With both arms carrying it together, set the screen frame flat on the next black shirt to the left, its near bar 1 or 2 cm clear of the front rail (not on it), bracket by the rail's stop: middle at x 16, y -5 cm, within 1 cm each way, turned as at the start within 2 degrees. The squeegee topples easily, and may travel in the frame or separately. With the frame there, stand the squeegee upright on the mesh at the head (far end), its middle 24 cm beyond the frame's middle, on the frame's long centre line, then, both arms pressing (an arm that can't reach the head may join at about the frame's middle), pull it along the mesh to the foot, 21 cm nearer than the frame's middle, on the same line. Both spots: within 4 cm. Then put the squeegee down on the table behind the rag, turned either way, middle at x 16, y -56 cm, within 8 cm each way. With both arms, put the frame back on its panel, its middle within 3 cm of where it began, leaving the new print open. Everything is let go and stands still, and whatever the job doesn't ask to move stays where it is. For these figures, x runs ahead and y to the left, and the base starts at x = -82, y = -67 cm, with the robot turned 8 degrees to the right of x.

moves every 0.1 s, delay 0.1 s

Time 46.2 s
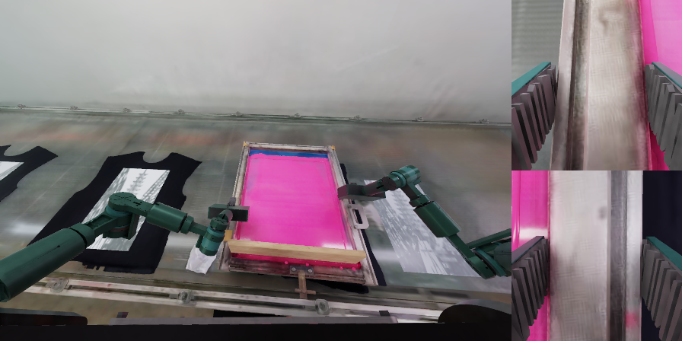C548 R608684366500592539600504492045e647625280 L474683354504578563600502492045e403609313 E500548

B503519512
B503519513
B502519513
B502519512
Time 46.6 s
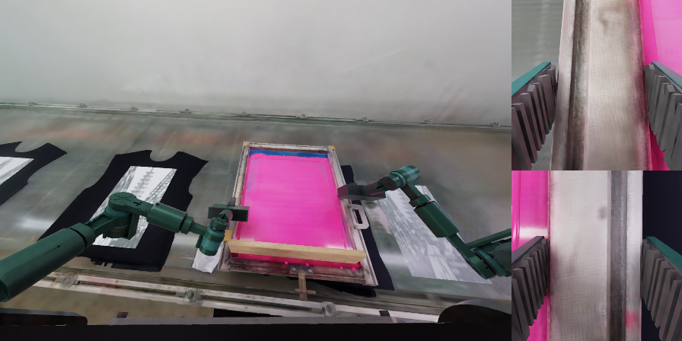C549 R609685366499592539600504492045e649626280 L475684353503578563600502492045e405610312 E500548

B502519512
B502519512
B502519512
B502519512
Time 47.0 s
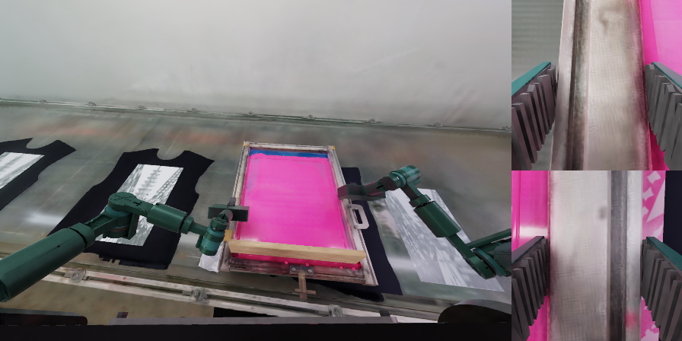C548 R608681369500592539600504491045e647622282 L474680358504578563600502491045e404606317 E500548

B502519512
B501519512
B501519512
B501519513
